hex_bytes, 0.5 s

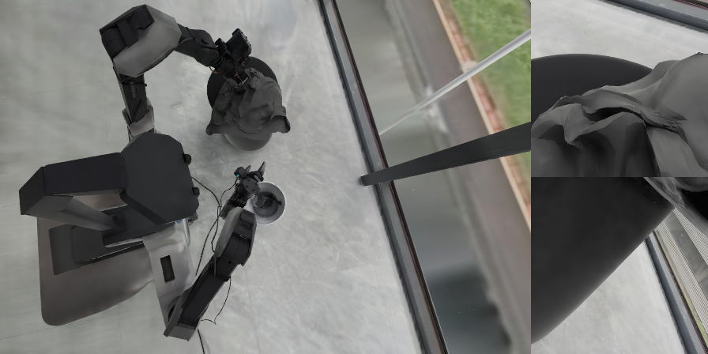R -39 799 182, 35 50 80, 80 -60 3, 79. L -72 667 502, 38 88 29, 60 1 -80, 0. Camera 1205, 0 99 17, 100 0 0

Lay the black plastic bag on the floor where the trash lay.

9BF85383C7A3A093F427D8228037F17FA8217F9FFF
